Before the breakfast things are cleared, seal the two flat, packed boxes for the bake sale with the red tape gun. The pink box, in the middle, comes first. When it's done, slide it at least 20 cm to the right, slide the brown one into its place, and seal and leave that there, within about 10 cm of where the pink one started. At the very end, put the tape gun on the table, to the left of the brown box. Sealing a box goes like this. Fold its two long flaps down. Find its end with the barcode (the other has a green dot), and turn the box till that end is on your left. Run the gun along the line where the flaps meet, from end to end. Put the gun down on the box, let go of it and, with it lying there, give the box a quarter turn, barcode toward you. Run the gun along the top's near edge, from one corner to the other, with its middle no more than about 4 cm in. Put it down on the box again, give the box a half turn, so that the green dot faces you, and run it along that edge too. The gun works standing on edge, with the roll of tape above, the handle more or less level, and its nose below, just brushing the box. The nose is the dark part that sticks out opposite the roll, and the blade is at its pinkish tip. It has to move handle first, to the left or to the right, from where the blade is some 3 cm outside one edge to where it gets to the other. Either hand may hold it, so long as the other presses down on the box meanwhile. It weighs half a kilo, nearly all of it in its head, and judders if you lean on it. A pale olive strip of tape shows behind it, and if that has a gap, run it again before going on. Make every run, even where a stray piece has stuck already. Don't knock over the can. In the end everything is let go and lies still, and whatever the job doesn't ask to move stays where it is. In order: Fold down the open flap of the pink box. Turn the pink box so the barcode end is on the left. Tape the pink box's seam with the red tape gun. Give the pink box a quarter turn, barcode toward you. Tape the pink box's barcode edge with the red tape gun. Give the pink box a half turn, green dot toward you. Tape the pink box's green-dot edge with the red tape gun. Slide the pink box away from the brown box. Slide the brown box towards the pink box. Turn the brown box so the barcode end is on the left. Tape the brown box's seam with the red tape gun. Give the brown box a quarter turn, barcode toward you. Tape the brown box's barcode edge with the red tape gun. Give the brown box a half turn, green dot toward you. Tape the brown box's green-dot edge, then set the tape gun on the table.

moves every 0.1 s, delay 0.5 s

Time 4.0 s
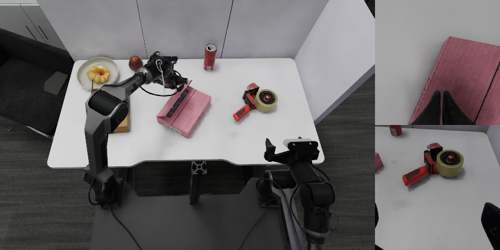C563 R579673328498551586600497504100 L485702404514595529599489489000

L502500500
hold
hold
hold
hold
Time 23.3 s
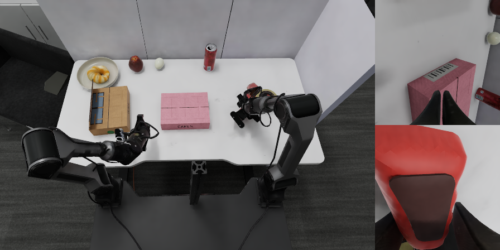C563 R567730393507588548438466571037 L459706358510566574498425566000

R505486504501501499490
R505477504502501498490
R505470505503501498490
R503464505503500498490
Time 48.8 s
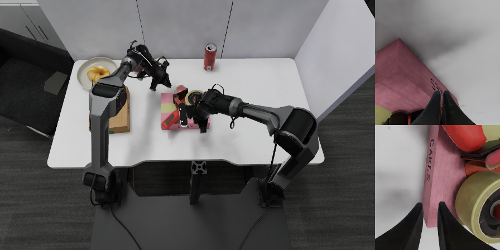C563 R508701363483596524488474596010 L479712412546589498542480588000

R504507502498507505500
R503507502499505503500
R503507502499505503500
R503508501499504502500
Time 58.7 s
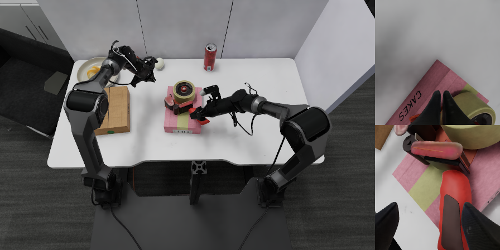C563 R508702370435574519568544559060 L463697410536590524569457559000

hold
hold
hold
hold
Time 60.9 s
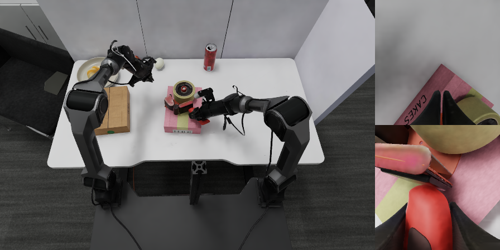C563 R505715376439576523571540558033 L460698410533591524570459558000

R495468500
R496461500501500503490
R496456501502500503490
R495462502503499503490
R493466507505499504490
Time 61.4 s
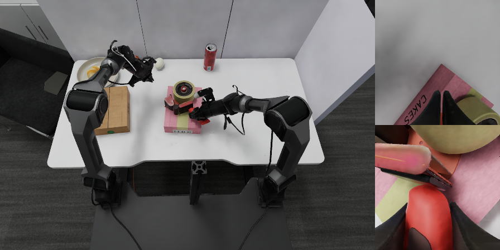C563 R505715376440577523572539558033 L460698410533591524570459558000

R491470509507499505490
R491472510507499505490
R491472510507499505490
R491472510507499505490
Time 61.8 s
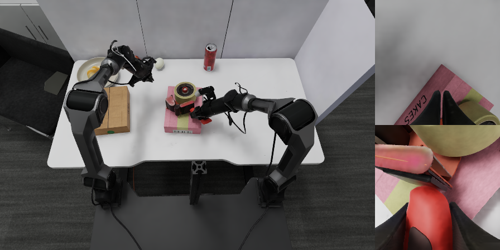C563 R507711374442579519573540555033 L460698410533591524570459558000

R493476509507500504490
R495485505504500503490
R498494502
hold
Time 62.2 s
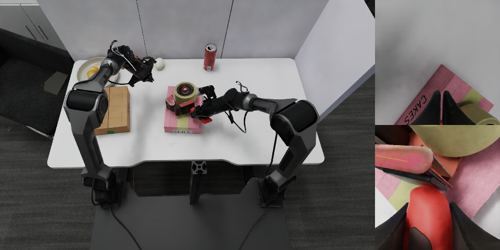C563 R507709374442579519573541555033 L460698410533591524570459558000

hold
hold
R498498500507498497490
R497496500515496494490
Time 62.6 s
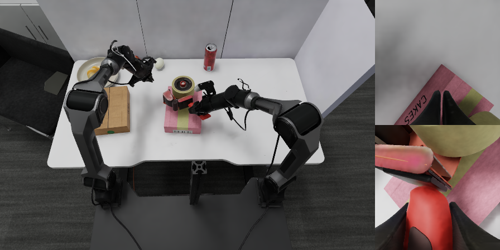C563 R505703375439576522571541558033 L460698410533591524570459558000

R497494501521494491490
R499494502524494490490
R500495503524494489490
R501495504524494489490
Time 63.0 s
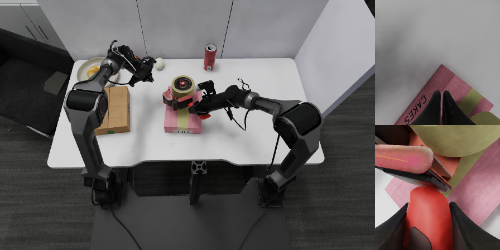C563 R504703375438576522571541558033 L460698410533591524570459558000

R500493504525494490490
R500492504525494490490
R500491505525495490490
R500490506525495491490
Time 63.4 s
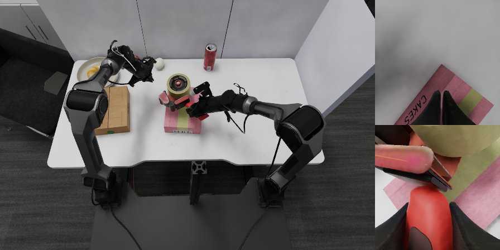C563 R502701374441574532568523570033 L460698410533591524570459558000

R500489507526496491490
R500488507527496492490
R500487507527496492490
R499486508528497493490
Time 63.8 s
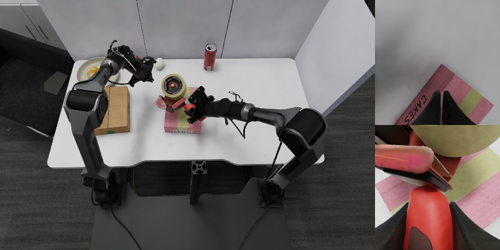C563 R500699373445571544561498579033 L460698410533591524570459558000

R499484508528497494490
R498483508528497494490
R497484506527496494490
R497485505527495493490
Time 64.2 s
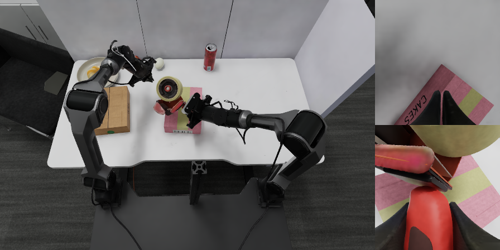C563 R499698373447564555552473581033 L460698410533591524570459558000

R496485504526494492490
R495485503525493491490
R494485503523492490490 L511506495499503503500
R493486503521491489490 L522511490497506506500
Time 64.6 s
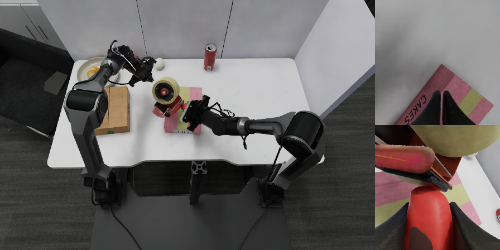C563 R498695373448553567542448575033 L460698410533591524570459558000

R494488504519492490490 L532516486496508508500
R494489504517493492490 L537518484495509509500
R495490505515494493490 L536517485496508509500
R496495505511496497490 L536516484497508509500
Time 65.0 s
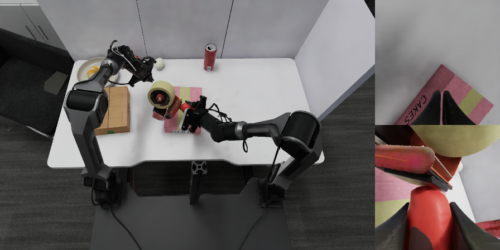C563 R497693373446544572526427564033 L460698410533591524570459558000

R496501506509498500490 L536516484497508510500
R496505505507500502490 L535515484497508509500
R498502506506501504490 L525511489498506507500
R500497505505502506490 L518513491498504505500
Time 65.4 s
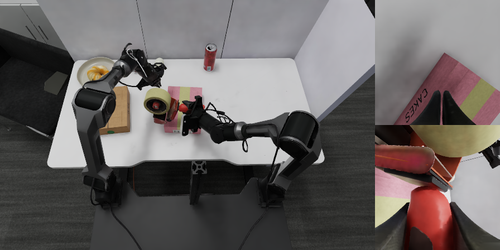C563 R495692373444541572506415553033 L470704406527595517579469553000

R500493505504502507490 L513515494499503504500
R500491505503502507490 L512515495500503503500
R499491504503502507490 L511514496500502503500
R500491505503502507490 L510510498
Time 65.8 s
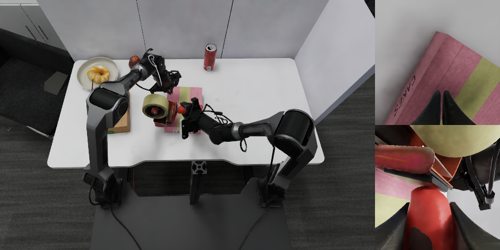C563 R494695372443541571496412547033 L481709401518598511586479546000

R500491505503502507490 L507509500
R500492504503502506490 L505507501
R501493504502502505490 L504507502
R501496503501502503490 L503509501
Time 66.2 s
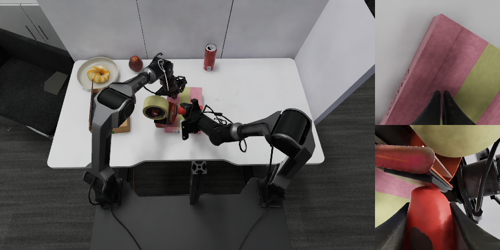C563 R494696372443541571495412546033 L485715398514599508589484543000

R501498502 L503511500
L502512499
L502511499
L502511499
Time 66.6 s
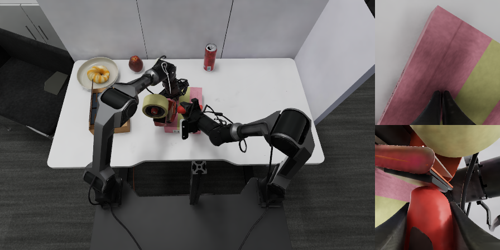C563 R494694373442537572499411545033 L487717398513599508589485543000

L502511499
L502512499
L502511499
L502511499
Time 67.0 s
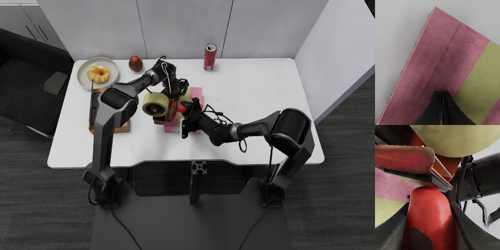C563 R494694374442535573501410544033 L487717398513599509589484542000

L502511499
L502512499
L502511499
L502511499
L501511498
L501511498
L501511498
R500507500 L501511498
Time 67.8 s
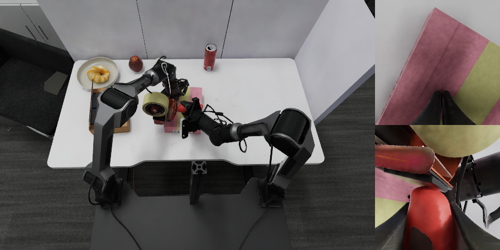C563 R494694374442535573501410544033 L487717399513599509589484542000

R500513499 L501511498
R500518499 L501511498
R499520498 L501511498
R498518498 L501511498
R498515498 L501511498
R504508498 L501511498
R509503498 L501511498
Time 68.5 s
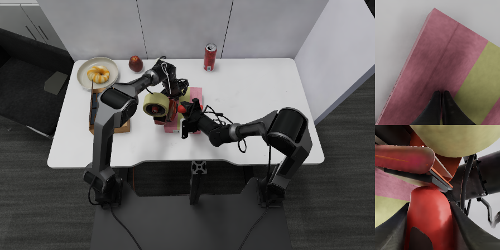C563 R494696374443536574501410545033 L487717399513599510589484542000

R517502497 L501511498
R523502497 L501511498
R530502497 L501511498
R534503496 L501511498
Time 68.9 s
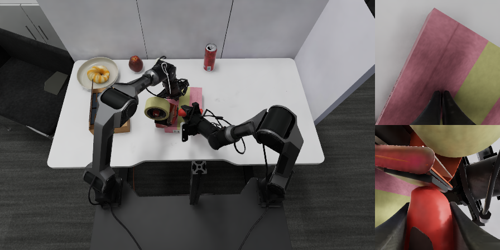C563 R495702374443536574501411545033 L487717399513599510589484542000

R537504495 L500511497
R539506495 L500511497
R538506494499499498490 L500511497
R537506493499498498490 L500510497
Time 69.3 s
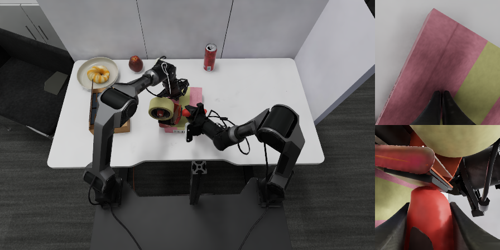C563 R499702374442534574503410544033 L487717399514599510589483542000

R536506493499498497490 L500510497
R535506492499498498490 L500510497
R535506492498498498490 L500510497
R536506492498498498490 L499510497
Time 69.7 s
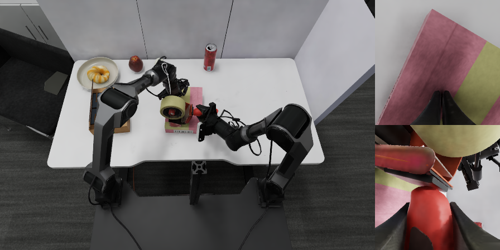C563 R511702374443533575504410543033 L487717399514598510589483542000

R536507491498498498490 L499511497
R535507490498498498490 L500510497
R533507490498498498490 L500510497
R532507490497498498490 L499510497
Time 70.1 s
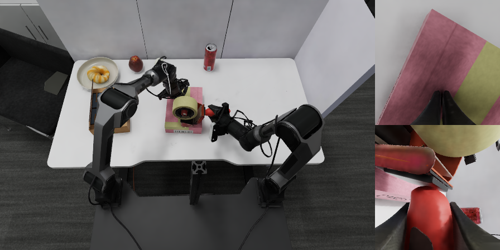C563 R524701374443533575503410542033 L487717399514598510589483542000

R527507490497498499490 L499510497
R523507489497498499490 L500510497
R517498490497498500490 L499510497
R513490491497498501490 L499510497
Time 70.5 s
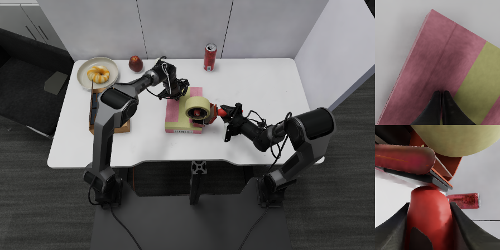C563 R536701374443533575503409542033 L487717399514598510589483542000

R509481492496499501490 L499510497
R506476495496500501490 L500510497
R504486496496501500490 L499510497
R503497498496501500490 L499510497
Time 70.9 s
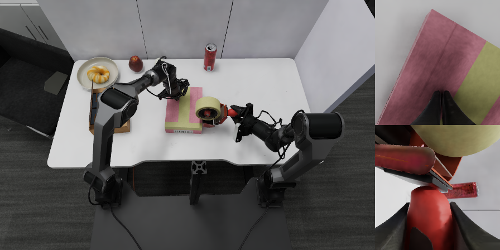C563 R546701374443533575502409542033 L487717399514598511589483542000

R503504498496501500490 L499510497
R503505499497502500490 L499510497
R503505500497502501490 L499510497
R503504500498502501490 L499510497
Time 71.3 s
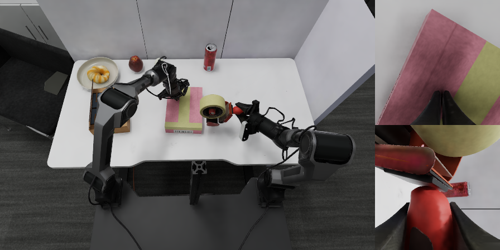C563 R548693372441533574501409541033 L487717399514598511589483542000

R503504500498502501490 L499510497
R502504500 L499510497
R501503500 L499510497
R501503500 L499510497
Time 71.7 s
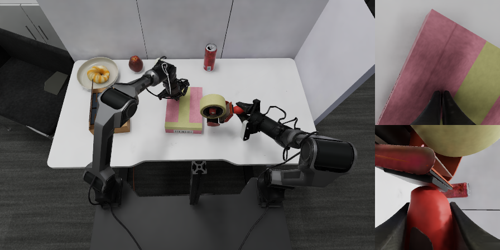C563 R549692372441534573500409542033 L487717399514598511589483542000

R500503499 L499510497
R500502499 L499510497
L500510497
L499510497
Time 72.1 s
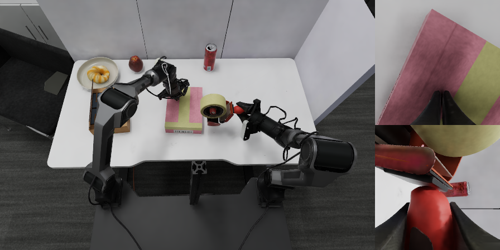C563 R549692372442534574501409542033 L487717399514598511589483542000

L499510497
R492494504497505506490 L500500497
R485488509494510511490 L499489497
R480485513491514514490 L494479500497500500500
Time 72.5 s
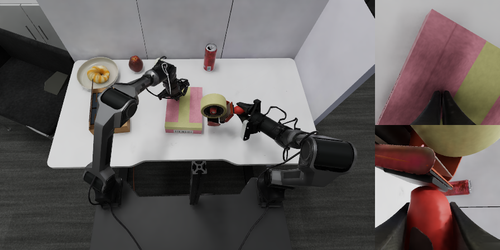C563 R549693372442535574502410544033 L487717399514598511589483542000

R479481516489516515490 L489468504496499498500
R480482517489515512490 L479471513496498494500
R481483515488513510490 L470479521496496491500
R484484512491510507490 L472484521496496490500
R483485511489509505490 L472487521496496489500
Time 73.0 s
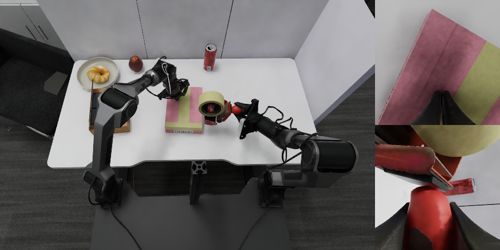C563 R546693373445536575510413549033 L487717399514599510589484542000

R481484511487508505490 L472490520496497489500
R479485509484506504490 L476490517496498489500
R478487507482504504490 L480490515497498490500
R479492505481501503490 L489489508499499493500
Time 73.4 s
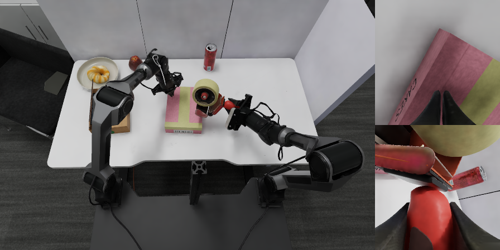C563 R540692376453544577528425560033 L480713403517598505587482546000

R481495504480500503490 L497488503500500496500
R483498504480497503490 L502488501501501497500
R482498505480494503490 L503488500
R483499507481492504490 L503488500
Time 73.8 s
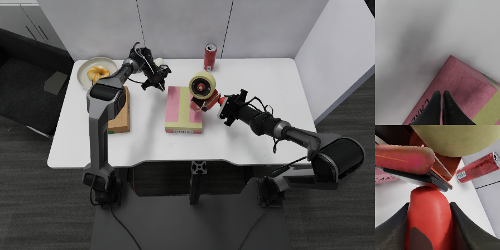C563 R535691379460557572540440570033 L470713410527596501582476552000

R484501508481491504490 L502488500
R484503507481489504490 L502489501
R484504506481487505490 L501490501
R485505504481485506490 L501492501
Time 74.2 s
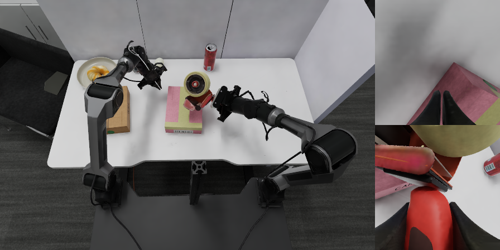C563 R529693379459573555545463582033 L467714411530595501580474554000

R486505503481484507490 L500495500
R488505501481483508490
R489504499481482509490
R492504496481482511490
